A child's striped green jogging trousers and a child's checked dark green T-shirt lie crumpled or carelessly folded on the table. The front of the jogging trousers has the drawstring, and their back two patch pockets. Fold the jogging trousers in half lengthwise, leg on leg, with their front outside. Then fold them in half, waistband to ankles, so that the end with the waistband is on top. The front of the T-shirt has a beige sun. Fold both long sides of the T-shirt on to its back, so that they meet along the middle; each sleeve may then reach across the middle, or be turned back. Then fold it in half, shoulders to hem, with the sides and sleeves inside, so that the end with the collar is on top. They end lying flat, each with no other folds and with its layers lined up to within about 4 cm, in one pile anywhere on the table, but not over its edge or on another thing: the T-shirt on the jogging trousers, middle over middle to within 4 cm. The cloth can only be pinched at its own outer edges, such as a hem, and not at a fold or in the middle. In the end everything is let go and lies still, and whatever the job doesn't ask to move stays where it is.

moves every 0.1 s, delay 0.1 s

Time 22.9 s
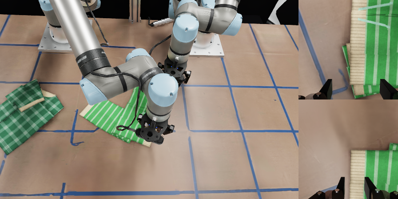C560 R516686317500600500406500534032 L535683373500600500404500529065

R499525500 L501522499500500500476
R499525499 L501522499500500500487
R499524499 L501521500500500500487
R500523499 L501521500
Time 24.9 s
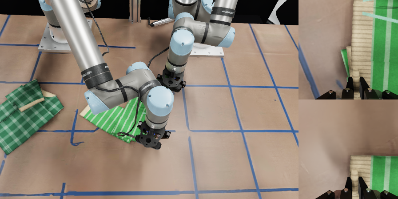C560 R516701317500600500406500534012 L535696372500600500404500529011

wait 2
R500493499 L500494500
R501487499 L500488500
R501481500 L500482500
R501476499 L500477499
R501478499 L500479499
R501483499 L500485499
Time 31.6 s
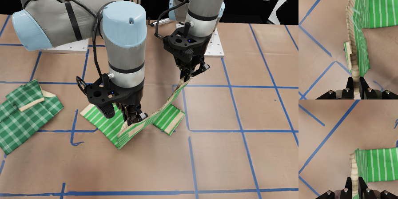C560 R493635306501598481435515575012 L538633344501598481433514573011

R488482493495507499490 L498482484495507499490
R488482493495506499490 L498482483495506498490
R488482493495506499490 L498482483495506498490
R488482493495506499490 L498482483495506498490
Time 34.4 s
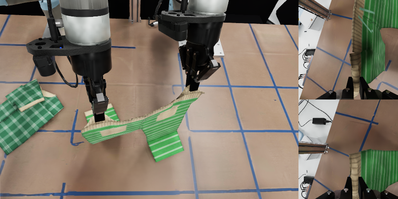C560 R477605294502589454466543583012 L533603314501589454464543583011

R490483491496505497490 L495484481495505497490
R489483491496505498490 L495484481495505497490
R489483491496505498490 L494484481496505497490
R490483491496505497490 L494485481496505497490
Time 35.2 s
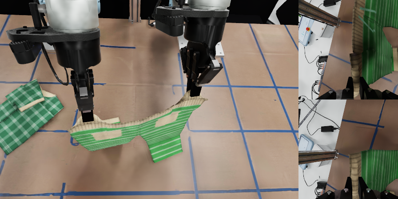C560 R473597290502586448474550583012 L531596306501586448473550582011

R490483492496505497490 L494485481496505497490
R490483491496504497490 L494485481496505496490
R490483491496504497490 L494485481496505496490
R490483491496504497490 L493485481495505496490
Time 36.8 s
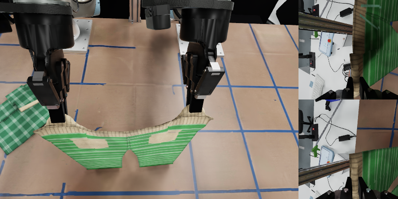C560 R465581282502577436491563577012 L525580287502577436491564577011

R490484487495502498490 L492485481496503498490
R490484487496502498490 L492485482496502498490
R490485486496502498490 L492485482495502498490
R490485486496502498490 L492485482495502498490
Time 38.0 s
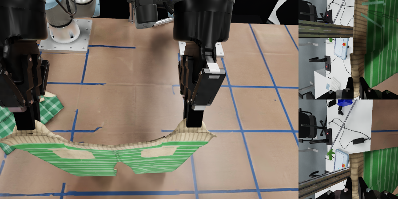C560 R460570274502570429497571570012 L520569275502570429497571570011

R492487486496501499490 L492488486496501499490
R492487486496501499490 L492487485496501499490
R493491489 L493491489497500499490
R495494492 L495494492
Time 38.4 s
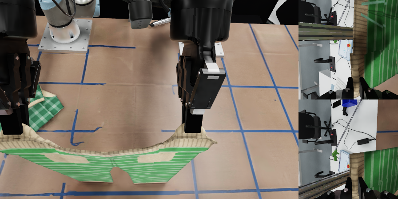C560 R458566271502568426498574568012 L518566272502568426498574568011

R496497495 L497497495
R497499497 L498499497
R498501497 L498500498
R498501498
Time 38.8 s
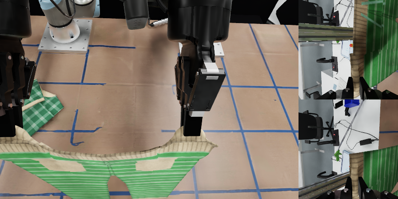C560 R457565270502567426499574567012 L518565271502567426498574567011

R499502498
hold
hold
hold
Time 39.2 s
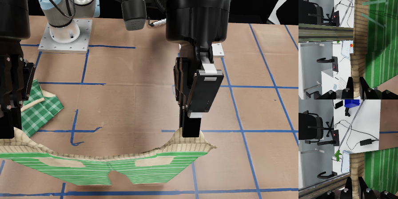C560 R457566269502567426498574567012 L517565271502567426498574567011

hold
hold
hold
hold
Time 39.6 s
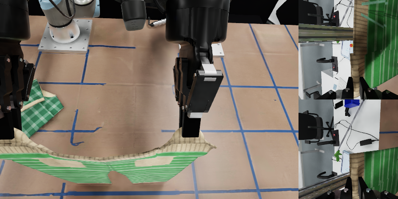C560 R457566269502567426498574567012 L517565271502567426498574567011

hold
hold
hold
hold
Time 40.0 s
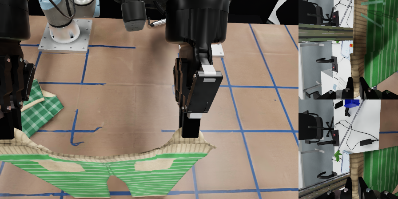C560 R457566269502567426498574567012 L517565271502567426498574567011

hold
hold
hold
hold
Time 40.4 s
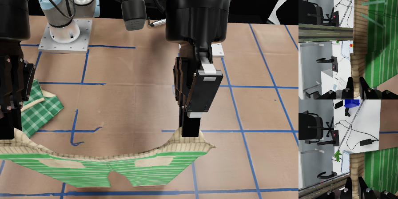C560 R457566269502567426498574567012 L517565271502567426498574567011

hold
hold
hold
hold
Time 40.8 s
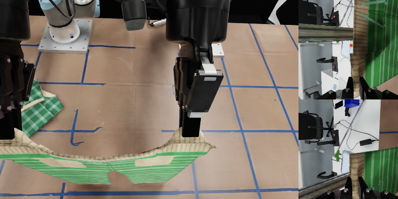C560 R457566269502567426498574567012 L517565271502567426498574567011

hold
hold
hold
hold
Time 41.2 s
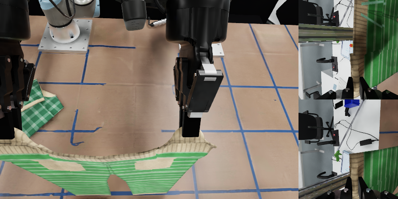C560 R457566269502567426498574567012 L517565271502567426498574567011

hold
hold
hold
hold
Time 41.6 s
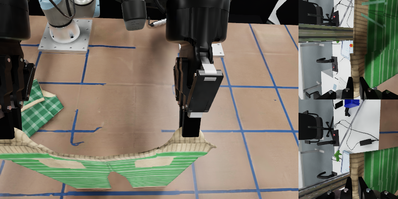C560 R457566269502567426498574567012 L517565271502567426498574567011

hold
hold
hold
hold
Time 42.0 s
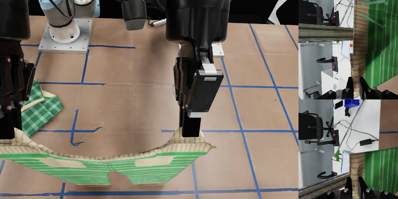C560 R457566269502567426498574567012 L517565271502567426498574567011

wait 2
R500503504 L500504505
R499507509 L500508509
R499511513 L500512514
R499513516 L500514517
R500515517 L499515519
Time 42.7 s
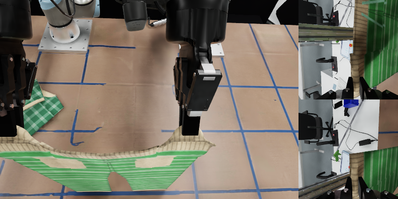C560 R457567271502567426498574567012 L517567272502567426498574567011

R500516518 L499516519
R500516519 L499517520
R500514516 L499515517
R500514517 L499515518
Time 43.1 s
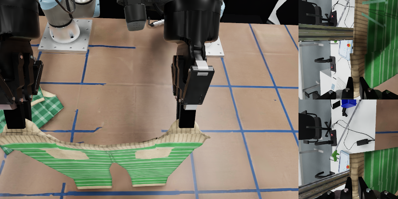C560 R457571275502567426498574567012 L517570276502567426498574567011

R500514517 L499515518
R499515517 L499515519
R499516518 L498516519
R499516518 L498516520
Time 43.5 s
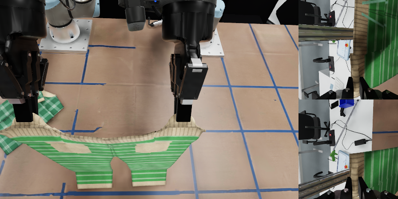C560 R457575280502567426498574567012 L517574281502567426498574567011

R499516519 L498517520
R500516519 L499517520
R500513515 L499514516
R500513515 L499514516
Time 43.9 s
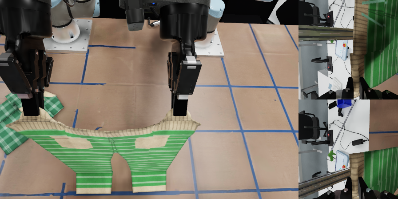C560 R457578284502567426498574567012 L517578285502567426498574567011

R500514515 L499514517
R500515517 L499515518
R500516518 L499516519
R499516518 L499516519
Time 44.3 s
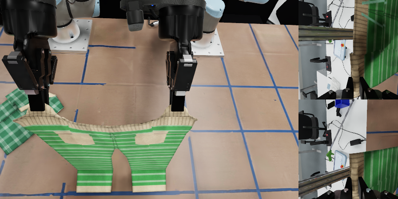C560 R457582288502567426498574567012 L517581289502567426498574567011

R499516519 L499516520
R499516519 L499517520
R500513515 L499514517
R500513515 L499514517
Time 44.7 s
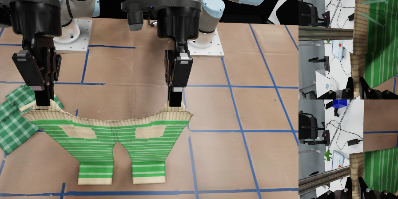C560 R456586292502567426498574567012 L517585293502567426498574567011

R500514515 L499514517
R500515517 L499515518
R499516518 L499516519
R499516518 L499516519
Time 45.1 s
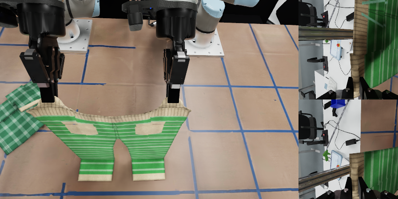C560 R456589296502567426498574567012 L517588297502567426498574567011

R499516519 L499517520
R500516519 L499517520
R500513515 L499514516
R500513515 L499514516
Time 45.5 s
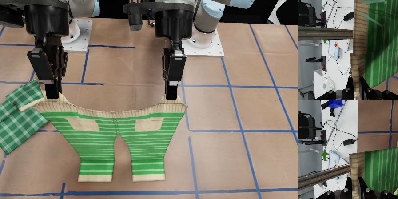C560 R456593301502567426498574567012 L517592302502567426498574567011

R500513515 L499514517
R500514517501500500490 L498515518501501500490
R499515518 L498515519
R499516519 L498516520
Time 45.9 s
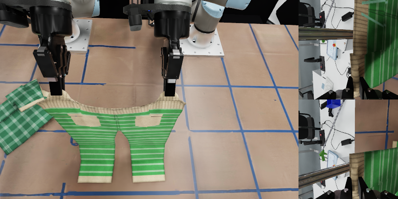C560 R456596304502567426498574567012 L517596305502567426498574567011

R499516519 L498516520502500500490
R499516519501500500490 L499517521
R500513516 L499514517
R500513516502500501490 L499514517502500500490
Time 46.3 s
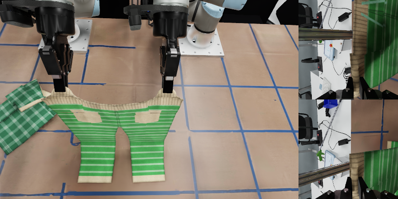C560 R456599308502568427498573568012 L516599309502568427498573568011

R500513516 L499513518
R500514518503500500490 L499514519503500500490
R500515519503500500490 L499515520503500500490
R500516520504500500490 L499516521504500500490
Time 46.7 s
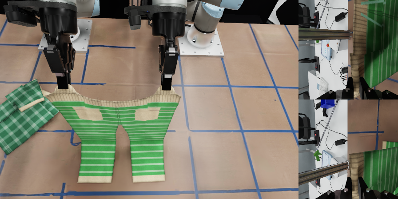C560 R456602312502569428498572569012 L516602313502569428498572569011

R500516520504500500490 L499517521504500500490
R500516520504500500490 L499517522504500500490
R500513517503500500490 L499514518503500500490
R500513517503500500490 L499513518503500500490
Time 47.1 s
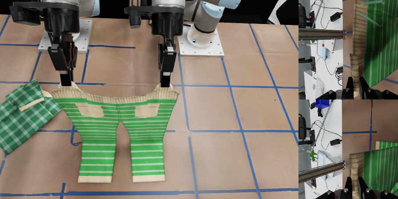C560 R456606317502571430498570571012 L516605318502571430498570571011

R500513517503500500490 L499514518503500500490
R500514518504500500490 L499514520504500500490
R500515519504500500490 L499515521504500500490
R500516520504500500490 L499516521505500500490
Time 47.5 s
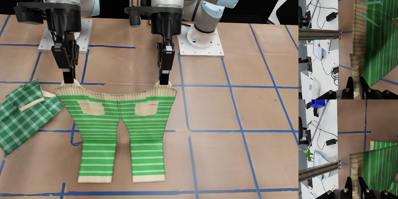C560 R456609321502573432498568573012 L516609322502573432498568573011

R500516521504500500490 L498516522505500500490
R500516521504500500490 L498516522505500500490
R500513517504500500490 L498514518504501500490
R500513517504500500490 L498514518504501500490
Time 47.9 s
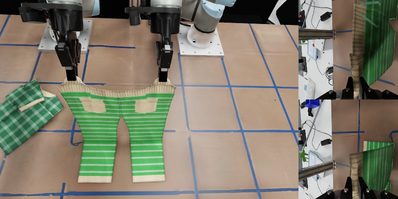C560 R456613326502575434498566575012 L516612327502575434498566575011

R500513517504500500490 L499514519504501500490
R500514519504500500490 L499515520504500500490
R500515520504500500490 L499516521504500500490
R500515521504500500490 L498516522505500500490
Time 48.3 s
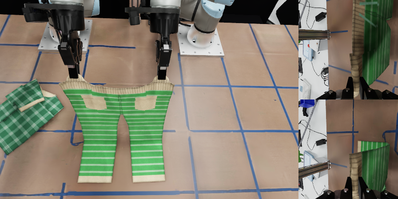C560 R456616330502577437498563577012 L516615331502577437498563577011

R500516521505500500490 L498516522505500500490
R500516521505500500490 L498516522505500501490
R500513517504500500490 L498514519504500501490
R500513517504500500490 L499514519504500501490
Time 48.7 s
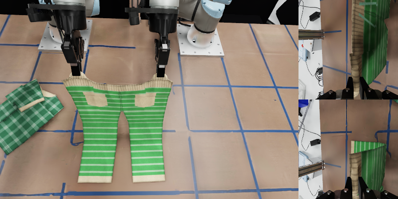C560 R455619335502580440498560580012 L515619336502580440498560580011

R500513517504500500490 L499514519504500500490
R500514518504500500490 L499515520504500500490
R500515520504500500490 L499516521504500500490
R500516520504500500490 L499516521504500500490
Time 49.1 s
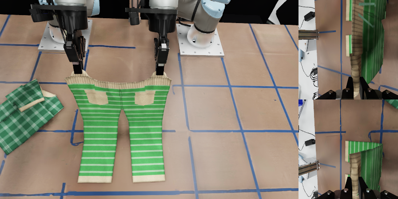C560 R455622339502581442498558581012 L515621340502581442498558581011

R500516521504500500490 L498516522505500500490
R500516521504500500490 L498516522505500500490
R501513517504500500490 L498514519504501500490
R501513517504500500490 L499514519504501500490
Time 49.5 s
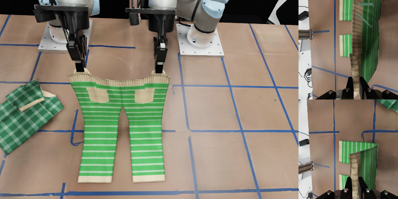C560 R455626344502583445498555583012 L515625345502583445497555583011

R501513517504500500490 L499514519504501500490
R500514519504500500490 L499515520504500500490
R500515520504500500490 L499515521504500500490
R500516521504499500490 L498516522505500500490
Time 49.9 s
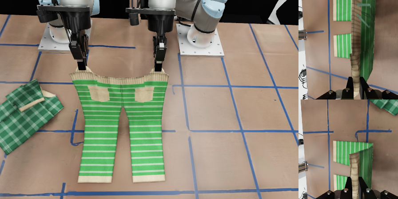C560 R455629348501585447498553585012 L515628349502585447498553585011

R500516521505499500490 L498516522505500500490
R500516521505500500490 L498516522505500500490
R500513517504500500490 L499514519504500500490
R500513517504500500490 L499514519504500500490
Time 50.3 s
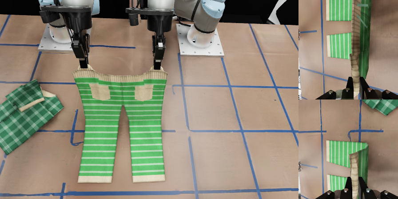C560 R455632353502587451498549587012 L514632354502587450498550587011

R500513517504500500490 L499514519504500500490
R500514519504500500490 L499515520504500500490
R500515520504500501490 L499516521504500501490
R500515520504500501490 L499516522505500501490
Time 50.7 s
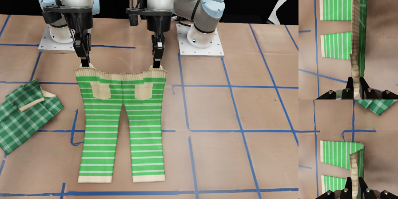C560 R455635357502588453498547588012 L514635358502588453498547588011

R500516521504500501490 L499516522505500501490
R500516521504500500490 L499516522505500500490
R500513517504500500490 L499514519504501500490
R500513517504500500490 L499514519504501500490
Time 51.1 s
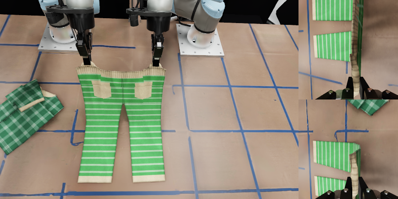C560 R455639361501590456498544590012 L514638362501590456497544590011

R500513517504500500490 L499514519504501500490
R500514519504500500490 L499515520504500500490
R500515520504500500490 L499515521504500500490
R500515521504500500490 L499516522504500500490
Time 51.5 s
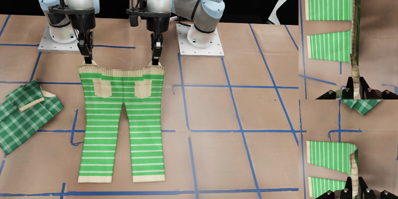C560 R455642366501591459498541591012 L514641367501591459498541591011

R500516521504500500490 L499516522505500500490
R500516521505500500490 L498516522505500500490
R500513517504500500490 L499514519504500500490
R500513517504500500490 L499514518504500500490
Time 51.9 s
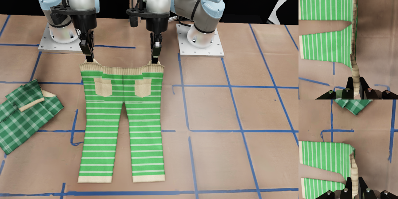C560 R455645371501593462498538593012 L514645371501592462497538592011

R500514517503500500490 L499515518503500500490
R500515517503500500490 L499516519503500500490
R500517518503500500490 L499517520503500500490
R500517519503500500490 L499518520504500500490
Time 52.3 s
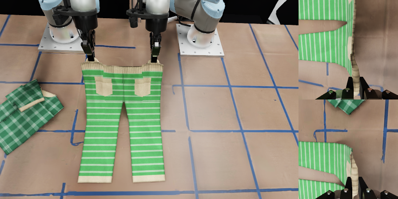C560 R455649375501593464498536593012 L514648375501593464497536593011

R500518519503500500490 L499518520504500500490
R500518519503500500490 L499518521504500500490
R500514515 L499515517
R500515514 L499515517
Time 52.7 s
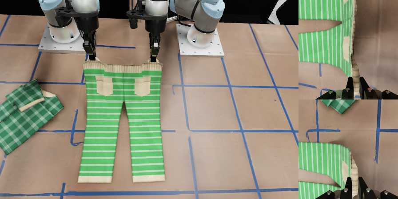C560 R455653379501594467498533594012 L513652380501594467497533594011

R500515514 L499516516
R500517514502500500490 L499518516
R500518515 L499519516
R500519515 L500520516501500500490
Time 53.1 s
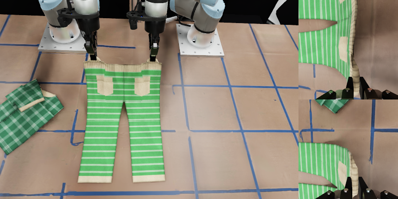C560 R455656382501595468498532595012 L513656383501595468497532595011

R500520516 L500520517
R500520516 L500521517
R500516512 L500517514
R500516512 L500517513
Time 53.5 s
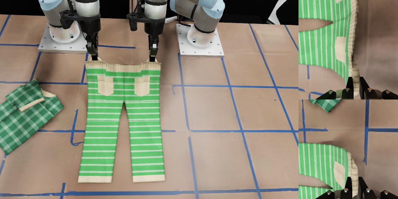C560 R455660385501595469498531595012 L513660386501595468497532595011

R499516511 L500518513
R499518512 L500519514
R499520513 L500521514
R499520513 L500521515
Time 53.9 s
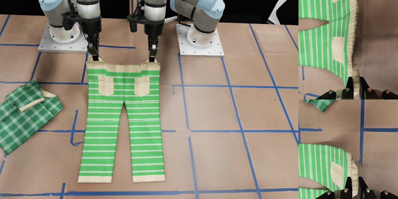C560 R455664388501595469498531595012 L513664389501595468497532595011

R500521514 L500522515
R500521514 L500522515
R500517511 L500518512
R500518511 L500518512
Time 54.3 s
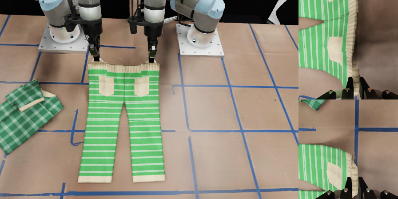C560 R455670392501595469498531595012 L513669393501595468497532595011

R500518511 L500519512
R499520511 L500520513
R499521512 L500522514
R499522512 L500522514
